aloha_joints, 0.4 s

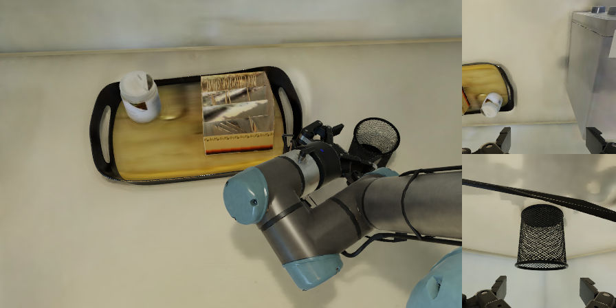R joints 123 -66 125 -163 -154 75, 474 -216 128, 58 -70 -42, 77 64 0, 87. L joints 73 -126 111 -102 -82 -15, 372 464 424, 48 0 -88, 0 100 0, 88. Camera 0 0 855, 53 3 -85, 1 -100 -2
[1.277, -2.205, 1.941, -1.787, -1.437, -0.253, 1.00, 2.150, -1.146, 2.186, -2.846, -2.693, 1.309, 0.99]

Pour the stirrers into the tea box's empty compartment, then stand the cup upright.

[1.277, -2.205, 1.941, -1.787, -1.437, -0.253, 1.00, 2.166, -1.187, 2.177, -2.766, -2.697, 1.345, 1.00]
